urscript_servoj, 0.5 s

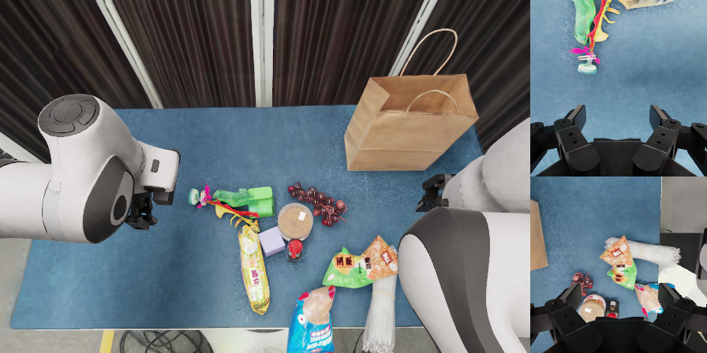R joints -1 -40 -1 -153 -1 113 44, 334 -260 308, 0 -1 -100, -100 0 0, 85. L joints -1 -11 -3 -149 0 138 44, 427 224 186, 0 1 -100, -100 5 0, 72. Camera 206 -22 857, 38 3 -92, 2 -100 -2
servoj([-0.0146, -0.6938, -0.0161, -2.6703, -0.0186, 1.9757, 0.7687]) # right
rq_move(0) # right
servoj([-0.0158, -0.1988, -0.0512, -2.5982, 0.0020, 2.4029, 0.7707]) # left
rq_move(39) # left

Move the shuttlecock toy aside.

servoj([-0.0292, 0.0787, -0.0689, -2.4744, 0.0084, 2.5546, 0.7293]) # left
